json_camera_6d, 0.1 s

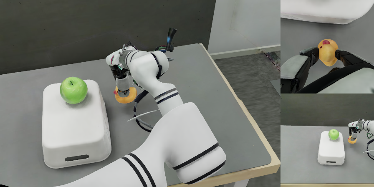R -60 -12 1096, 3 76 65, -27 -62 74, 27, tips 21 44 156, 19 95 163, 3 66 88, -17 69 82, -37 70 77. Camera 861, 0 -70 -71
{"arm": {"position": [-0.060, -0.012, 1.096], "rotation": [-0.961, 0.201, -0.189, -0.274, -0.619, 0.736], "gripper": 0.027, "thumb": [0.021, 0.044, 0.156], "index": [0.019, 0.095, 0.163], "middle": [0.003, 0.066, 0.088], "ring": [-0.017, 0.069, 0.082], "little": [-0.037, 0.070, 0.077]}}

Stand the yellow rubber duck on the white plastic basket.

{"arm": {"position": [-0.066, -0.027, 1.070], "rotation": [-0.935, 0.252, -0.249, -0.353, -0.608, 0.712], "gripper": 0.010, "thumb": [0.021, 0.044, 0.156], "index": [0.019, 0.095, 0.163], "middle": [0.003, 0.066, 0.088], "ring": [-0.017, 0.069, 0.082], "little": [-0.037, 0.070, 0.077]}}
